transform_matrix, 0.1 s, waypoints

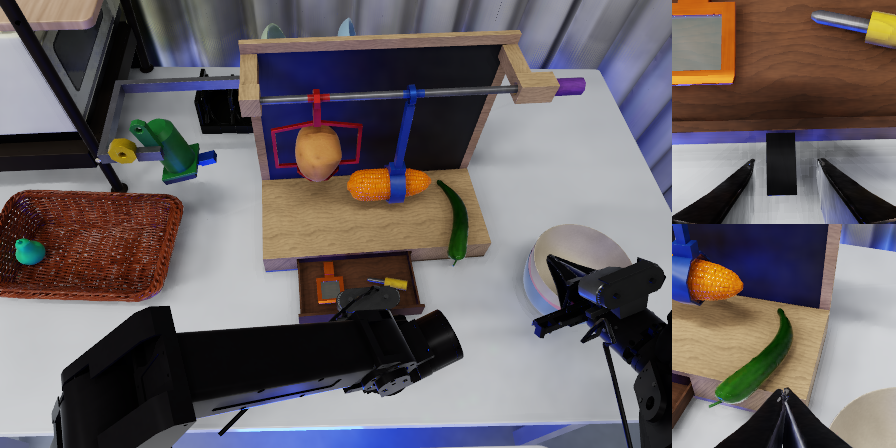R 270 -305 184, 89 31 -35, 33 -94 0, 0. L 247 -73 21, 57 3 -82, 6 -100 0, 29. Camera -4 -4 699, 55 -4 -84, -3 -100 3
right matrix: 0.327 0.327 0.886 0.270 0.115 -0.945 0.306 -0.305 0.938 0.002 -0.347 0.184; gripper: 0.000
left matrix: 0.820 0.058 0.570 0.247 0.050 -0.998 0.029 -0.073 0.571 0.005 -0.821 0.021; gripper: 0.029

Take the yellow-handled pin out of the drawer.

right matrix: 0.337 0.315 0.887 0.270 0.111 -0.949 0.295 -0.305 0.935 -0.001 -0.355 0.184
left matrix: 0.820 0.071 0.567 0.247 0.059 -0.997 0.041 -0.071 0.569 0.000 -0.822 0.023; gripper: 0.030
